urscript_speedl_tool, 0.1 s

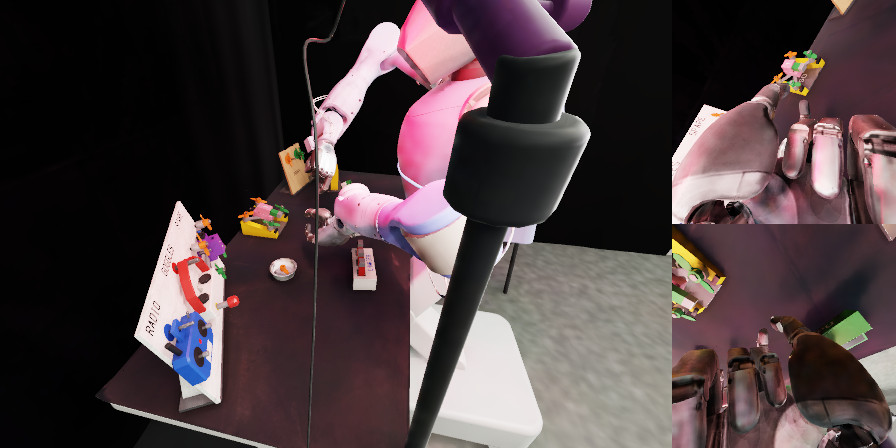R -60 479 947, -35 94 5, 13 -1 99, 13, tips -48 -78 196, -45 -98 196, -28 -75 101, -8 -76 93, 11 -84 84. L -83 478 737, -53 10 84, 4 100 -9, 26, tips -47 78 194, -46 111 193, -28 79 96, -7 80 91, 13 87 82. Camera 597, 0 55 83, 100 0 0

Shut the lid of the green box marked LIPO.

speedl(in_tool([-0.046, 0.028, -0.019, 0.01, -0.08, 0.00]), a=5) # right
rq_move(220) # right
set_thumb([0.000, 0.000, 0.000]) # right
set_index([0.000, 0.000, 0.000]) # right
set_middle([0.000, 0.000, 0.000]) # right
set_ring([0.000, 0.000, 0.000]) # right
set_little([0.000, 0.000, 0.000]) # right
speedl(in_tool([0.000, 0.000, 0.000, 0.00, 0.00, 0.00]), a=5) # left
rq_move(181) # left
set_thumb([0.000, 0.000, 0.000]) # left
set_index([0.000, 0.000, 0.000]) # left
set_middle([0.000, 0.000, 0.000]) # left
set_ring([0.000, 0.000, 0.000]) # left
set_little([0.000, 0.000, 0.000]) # left
